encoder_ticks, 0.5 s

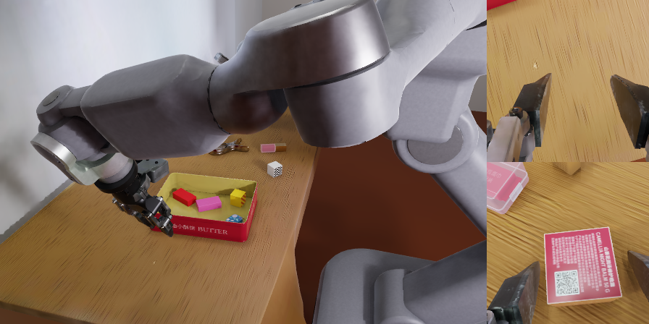R joints -4 36 -60 62 66 -13 -20, 630 -324 28, 53 36 -77, 57 -82 0, 67. L joints -12 -26 62 -77 -21 -12 73, 436 342 137, -11 -41 -91, -97 26 0, 45. Camera 121 877 643, 24 -83 -51, -96 -28 0
2001,2456,1366,2754,2802,1905,1825,67,1911,1751,2751,1171,1815,1908,2880,45

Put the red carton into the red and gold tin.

2001,2457,1367,2753,2802,1905,1825,31,1911,1751,2751,1171,1815,1908,2880,45
